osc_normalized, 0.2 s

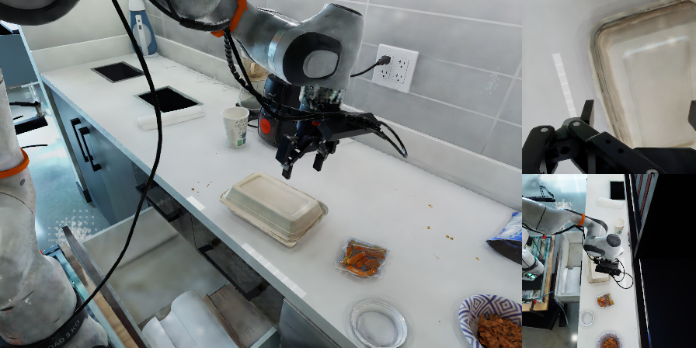R 539 -99 127, -13 9 -99, -97 20 14, 89. Camera 32 -481 576, 57 58 -58, 71 -70 0

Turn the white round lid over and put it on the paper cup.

[-0.089, -0.157, -0.004, 0.080, -0.129, -0.176, -0.99]
